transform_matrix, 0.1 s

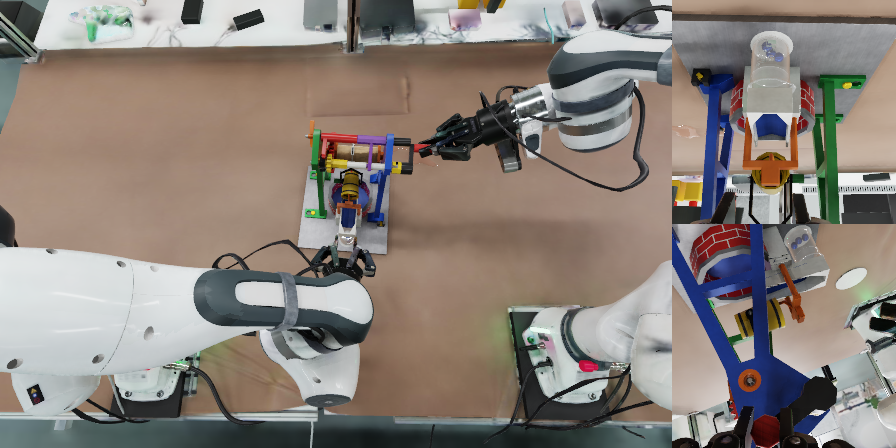R 381 -152 295, -8 88 -48, -94 9 33, 18. L 201 25 198, 84 -8 -53, 9 100 -1, 35. Camera -10 28 930, 33 2 -94, 0 -100 -3
right matrix: -0.331 -0.940 -0.082 0.381 -0.474 0.090 0.876 -0.152 -0.816 0.329 -0.475 0.295; gripper: 0.018
left matrix: -0.528 0.092 0.844 0.201 0.041 0.996 -0.083 0.025 -0.848 -0.009 -0.530 0.198; gripper: 0.035

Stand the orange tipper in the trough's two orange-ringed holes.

right matrix: -0.330 -0.940 -0.085 0.381 -0.474 0.087 0.876 -0.152 -0.817 0.329 -0.474 0.295; gripper: 0.000
left matrix: -0.448 0.103 0.888 0.206 0.035 0.995 -0.098 0.036 -0.893 -0.013 -0.450 0.231
